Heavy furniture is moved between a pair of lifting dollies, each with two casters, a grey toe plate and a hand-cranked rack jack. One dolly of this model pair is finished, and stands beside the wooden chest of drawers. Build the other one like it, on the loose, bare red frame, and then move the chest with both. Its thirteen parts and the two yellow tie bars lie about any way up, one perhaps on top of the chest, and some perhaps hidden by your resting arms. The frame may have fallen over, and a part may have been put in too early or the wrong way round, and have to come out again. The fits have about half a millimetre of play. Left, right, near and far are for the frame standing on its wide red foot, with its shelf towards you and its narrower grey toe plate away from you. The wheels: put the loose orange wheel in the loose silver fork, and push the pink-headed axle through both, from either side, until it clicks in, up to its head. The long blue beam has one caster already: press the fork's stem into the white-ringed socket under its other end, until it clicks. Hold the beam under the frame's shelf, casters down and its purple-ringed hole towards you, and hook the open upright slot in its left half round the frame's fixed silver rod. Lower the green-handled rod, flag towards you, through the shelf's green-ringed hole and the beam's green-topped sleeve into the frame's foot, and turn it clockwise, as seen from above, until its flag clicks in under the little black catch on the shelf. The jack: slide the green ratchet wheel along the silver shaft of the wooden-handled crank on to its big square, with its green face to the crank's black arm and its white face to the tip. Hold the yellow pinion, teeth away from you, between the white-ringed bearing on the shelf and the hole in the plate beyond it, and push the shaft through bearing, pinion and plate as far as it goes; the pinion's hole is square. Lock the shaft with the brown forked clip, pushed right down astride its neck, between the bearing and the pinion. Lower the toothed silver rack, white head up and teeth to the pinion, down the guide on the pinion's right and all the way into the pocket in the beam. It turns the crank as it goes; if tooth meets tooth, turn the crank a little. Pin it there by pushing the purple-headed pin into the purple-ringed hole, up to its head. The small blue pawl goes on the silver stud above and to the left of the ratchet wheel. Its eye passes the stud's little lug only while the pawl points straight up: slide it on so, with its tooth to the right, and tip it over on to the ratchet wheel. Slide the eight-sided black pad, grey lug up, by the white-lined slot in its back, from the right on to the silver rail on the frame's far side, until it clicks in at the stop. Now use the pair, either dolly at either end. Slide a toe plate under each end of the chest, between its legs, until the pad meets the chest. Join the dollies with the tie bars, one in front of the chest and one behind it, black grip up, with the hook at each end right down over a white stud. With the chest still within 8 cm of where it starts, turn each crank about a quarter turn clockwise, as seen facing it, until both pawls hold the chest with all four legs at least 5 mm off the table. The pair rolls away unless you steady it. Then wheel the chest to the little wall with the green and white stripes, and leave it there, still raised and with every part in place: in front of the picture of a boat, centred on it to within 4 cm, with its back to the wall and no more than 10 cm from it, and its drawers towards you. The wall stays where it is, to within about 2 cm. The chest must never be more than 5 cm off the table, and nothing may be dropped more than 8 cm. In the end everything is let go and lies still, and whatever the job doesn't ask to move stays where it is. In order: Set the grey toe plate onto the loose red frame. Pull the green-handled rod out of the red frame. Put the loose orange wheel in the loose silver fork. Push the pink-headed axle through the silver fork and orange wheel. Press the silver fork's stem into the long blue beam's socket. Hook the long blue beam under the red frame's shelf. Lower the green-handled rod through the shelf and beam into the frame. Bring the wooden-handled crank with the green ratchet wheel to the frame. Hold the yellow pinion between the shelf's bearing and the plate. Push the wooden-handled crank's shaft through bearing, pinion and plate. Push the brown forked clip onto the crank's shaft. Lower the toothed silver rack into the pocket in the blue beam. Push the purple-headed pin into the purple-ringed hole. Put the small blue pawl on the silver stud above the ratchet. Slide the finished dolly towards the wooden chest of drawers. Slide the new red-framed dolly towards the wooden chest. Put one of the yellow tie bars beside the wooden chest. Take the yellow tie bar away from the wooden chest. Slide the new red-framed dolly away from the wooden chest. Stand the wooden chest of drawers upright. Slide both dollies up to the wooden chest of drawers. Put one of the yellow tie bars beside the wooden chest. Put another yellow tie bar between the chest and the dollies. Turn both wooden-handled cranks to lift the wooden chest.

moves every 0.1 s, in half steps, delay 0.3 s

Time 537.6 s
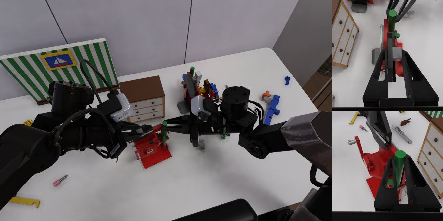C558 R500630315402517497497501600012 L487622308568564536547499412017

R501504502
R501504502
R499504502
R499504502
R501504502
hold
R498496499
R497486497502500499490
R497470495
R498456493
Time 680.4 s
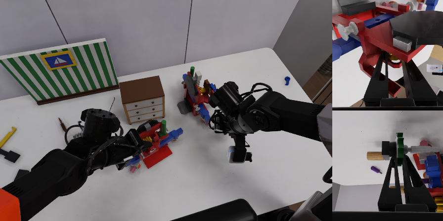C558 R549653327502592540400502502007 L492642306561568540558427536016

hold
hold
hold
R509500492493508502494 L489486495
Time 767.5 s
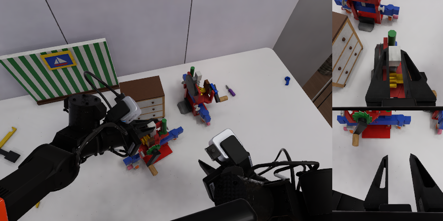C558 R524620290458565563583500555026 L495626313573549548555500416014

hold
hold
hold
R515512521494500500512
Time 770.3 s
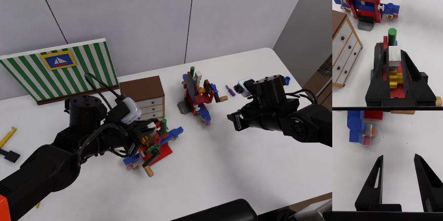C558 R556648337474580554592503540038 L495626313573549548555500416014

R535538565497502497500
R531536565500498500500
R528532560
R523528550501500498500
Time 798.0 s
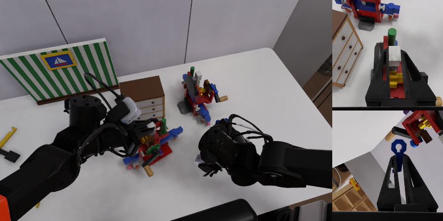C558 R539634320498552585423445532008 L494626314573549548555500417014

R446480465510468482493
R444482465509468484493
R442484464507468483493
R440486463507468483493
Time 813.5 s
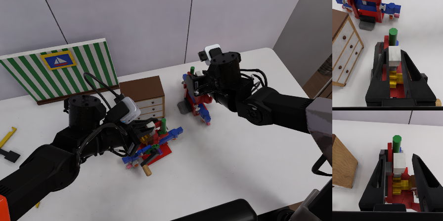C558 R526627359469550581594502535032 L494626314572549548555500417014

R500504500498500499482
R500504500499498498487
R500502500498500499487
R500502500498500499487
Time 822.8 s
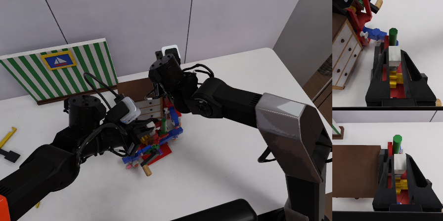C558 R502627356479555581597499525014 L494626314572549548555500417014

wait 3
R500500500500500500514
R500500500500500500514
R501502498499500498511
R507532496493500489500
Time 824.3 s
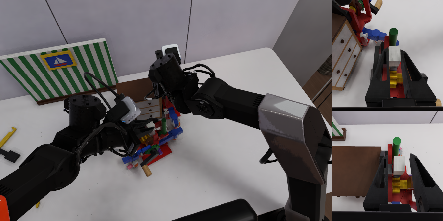C558 R503625353480555581597499525026 L494626314572551547555499417014

R502496499 L483464501505514497490
L464468502508526494490
L448472506508530494490
L441476510509530497490
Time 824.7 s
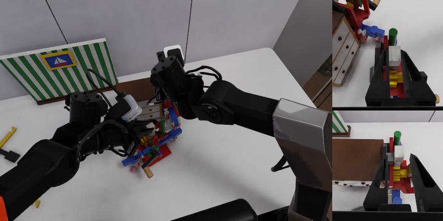C558 R503621349478553582597500526026 L494626312573554542551497414014

L445478511507526496490
L455480512507522496490
L466480509507518496490
L480480511507510496490
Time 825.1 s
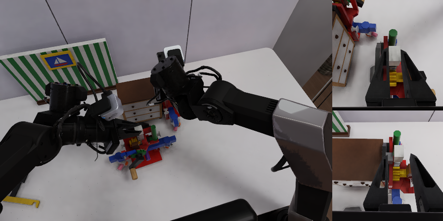C558 R503621349478553582597500526026 L484625310582552524530496405014

L483480509507508496490
L484480506507510496490
L479480506507510496490
L481480507507508498490
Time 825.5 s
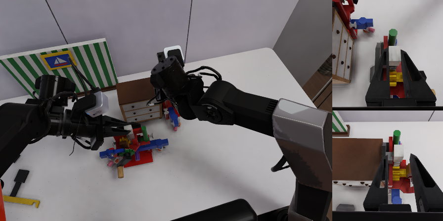C558 R503621349478554582597500526026 L480625310585551515520496402014

L483480508507508498490
L483480508507508496490
L488482507507506496490
L494482507507502496490
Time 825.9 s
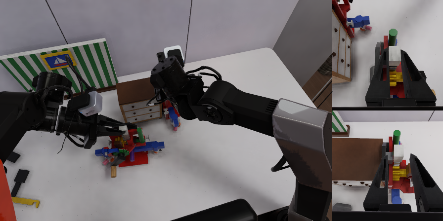C558 R503621349478554582597500526026 L476625310585551509513496401014

L496480505507500496490
L496480505507500496490
L498482506507500496490
L498480506509500498490
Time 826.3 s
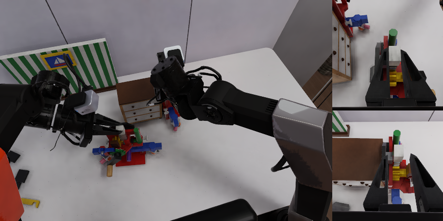C558 R503621349478554582597500526026 L475625310586551506510496401014

L498482506507500498490
L499482504507500498490
L502484501507500498490
L504484499505500497490
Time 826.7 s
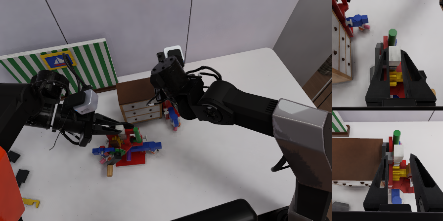C558 R503621349478554582597500526026 L474625311586551507510496401014

L503486497
L501492496
hold
hold
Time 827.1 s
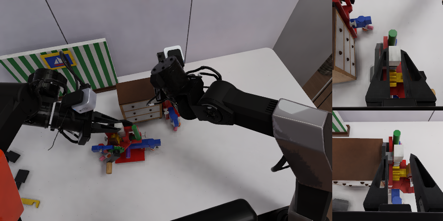C558 R503621349478554582597500526026 L474623311586550508510499401014

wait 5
L504502499499502502490
L506504500500504506490
L506510500500506508490
L506514502501506511490
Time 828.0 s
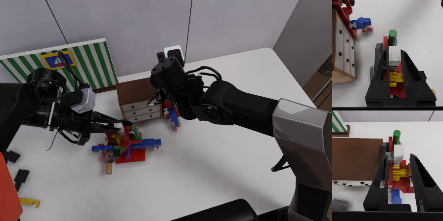C558 R503621349478554582597500526026 L474623311586550508510499401014

L504518501500504508490
L502518501
L502518501
L500520500
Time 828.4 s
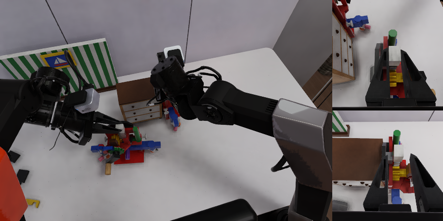C558 R503621349478554582597500526026 L475624310584554506507499400014

L500516500
L500500500500500500490
hold
hold
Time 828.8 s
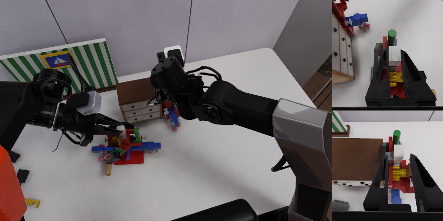C558 R503621349478554582597500526026 L475625310584554506507500400014

hold
hold
hold
hold
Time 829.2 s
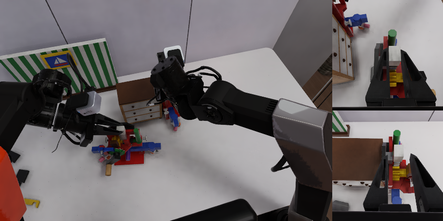C558 R503621349478554582597500526026 L475625310584553506507500400014

hold
L500506500
L500508500
L501512498
L500516500
L500516500
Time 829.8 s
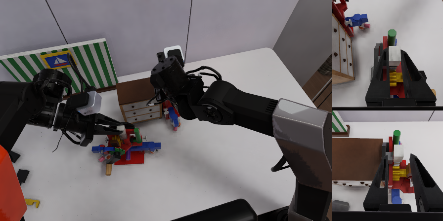C558 R503621349478554582597500526026 L475625310584553506507500400014

L500514500
L500514500
L500514500
L500514500
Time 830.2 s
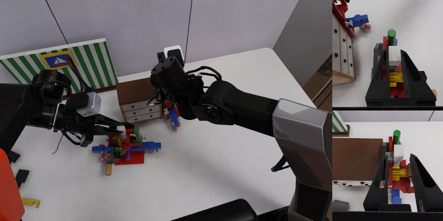C558 R503621349478554582597500526026 L475625310585553507507501400014

L500514500
L499512502
L499510502
L499508502
L500506500
L500504500
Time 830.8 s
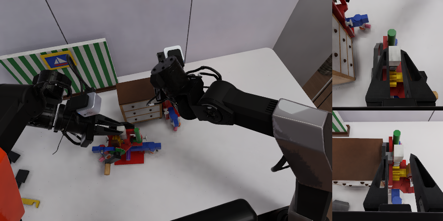C558 R503621349478554582597500526026 L475626310585553507507501400014

hold
hold
hold
L500502500502500501514
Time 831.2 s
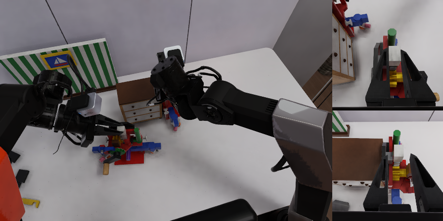C558 R503621349478554582597500526026 L475626310584553506507501400014

L501502498500500500510
L501500498500500500508
hold
hold
hold
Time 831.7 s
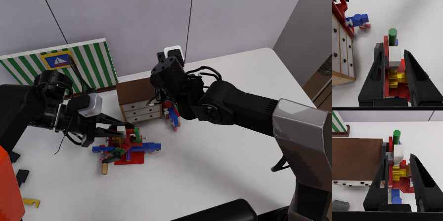C558 R503621349478554582597500526026 L476626310584553507507501400023

R500496494499492504514 L484492499
R501492490498484506514 L469484499
R498486479499474510508 L447484497505498506531
R496478472499468516500 L432490490509496513531
R500484479501478511500 L453494490507496512519
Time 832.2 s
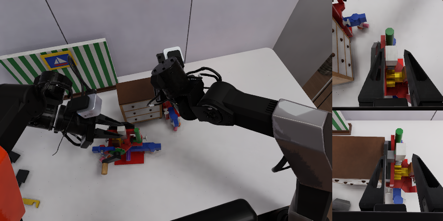C558 R502622348473555579595502531039 L473625309584554506506502400023

R499484481503482511500 L455508491509498517500
R488486476502476513500 L445520488514500525500
R492492477501478511500 L449520489509498519500
R492488479505480512500 L448522493509500519500
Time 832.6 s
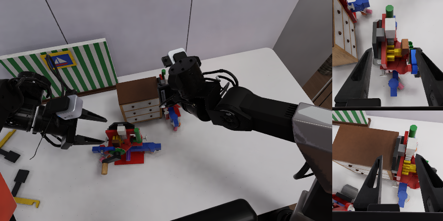C558 R501619344455551573588510547040 L464625308579561510506508400053

R487488473506476514500 L440532493511502526500
R488492476505478512500 L445528494508500523500
R488492476505478512500 L445526494506500523500
R485490475506476514500 L440532497509502526500
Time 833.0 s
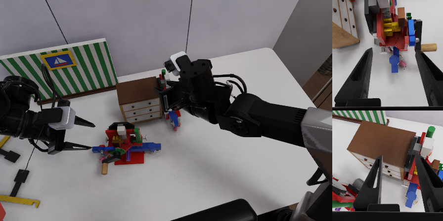C558 R497618338439546565577516562040 L452631306568572513503515401053

R488492478505478512500 L444530498508500523500
R488494478505478512500 L443530496505502525500
R485494473507476512500 L437530494505504526500
R486498475507480511500 L443528496504502522500
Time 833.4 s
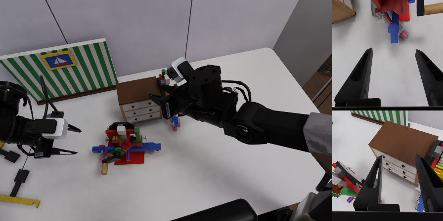C558 R494617333426538555565520574040 L442637305556582516499520402053

R486500475507480511500 L443528496501504523500
R483502472509476513500 L435530493502506528500
R486506477507478511500 L441528495501504523500
R488510478508480509500 L441530495500504523500
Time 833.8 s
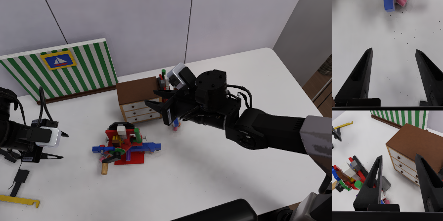C558 R490616328415529544551521584040 L431643304541590516492522403053

R486510475509476511500 L437532494498506527500
R488512478508478509500 L441530495500504523500
R489518480510480509500 L442528493498504522500
R486518475511476512500 L433528493496506528500
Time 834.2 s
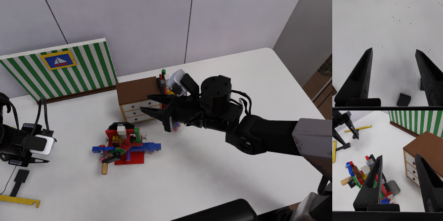C558 R487615322406518530534519592040 L418648303525596516483520403053

R489522480508480507500 L445524494498504522500
R491530483510480507500 L445524496498506522500
R490530478514476510500 L437524496496508528500
R492534485510482507500 L449518495496504522500
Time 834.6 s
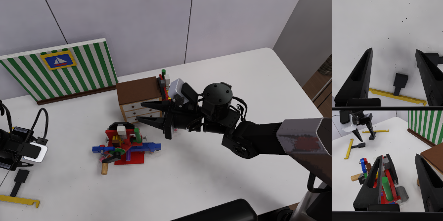C558 R485617317402510517518514597040 L407653302509599514477516404053

R493542489509484505500 L457516498496504520500
R493538489511482505500 L456514500498506520500
R494540492510484503500 L458514500499506518500
R495534496506490502500 L467510499498504514500
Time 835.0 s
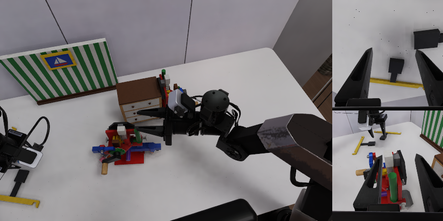C558 R483621313400502503503506600040 L397656301493599511470509405053

R498520499504494501500 L474508505498502514500
R500510500 L479506508500502513500
R501504502 L483506508499504510500
L484504506499504510500
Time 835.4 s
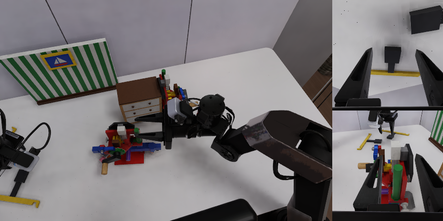C558 R482626311400499495495501600040 L390658301482598511466504406053

L483504508501504511500
L485504508501502511500
L488504505499502510500
L494502505
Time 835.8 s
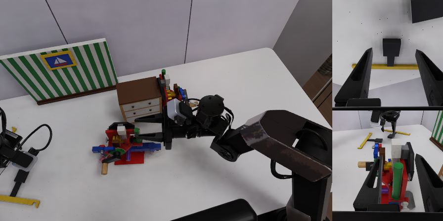C558 R482626311400499495495501600040 L386659303475596512464502407053

hold
hold
hold
hold
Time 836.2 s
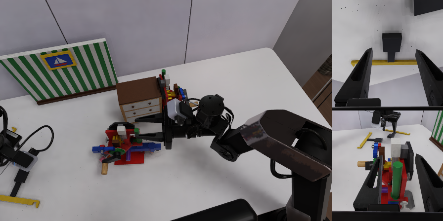C558 R482626311400499495495500600040 L385659303471595511463500407053

R484500497498500499482
R473500494499498498482
R467500492499498498490
R469498491
R479498494
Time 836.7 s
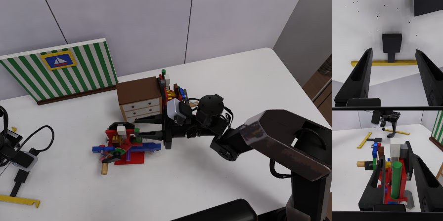C558 R480627312400500495495501600023 L385659303471595511463500407053

R483500495
R483498495
R479498494
R479498494
